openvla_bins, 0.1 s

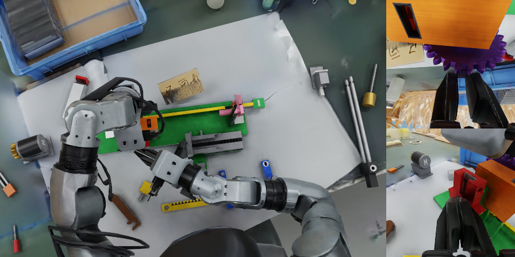R -109 49 730, -87 -40 29, 45 -88 15, 0. L -128 -67 728, -5 -23 97, -99 13 -2, 9. Camera 824, 0 -18 -98

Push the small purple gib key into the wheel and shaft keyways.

128 128 128 128 128 128 0 128 129 128 128 128 128 0
